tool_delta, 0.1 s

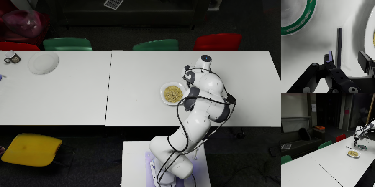R 417 1270 726, -1 100 3, -98 -1 -19, 50. Camera 1364, 0 89 45, 100 0 0

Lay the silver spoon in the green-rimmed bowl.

R510499555500500502487
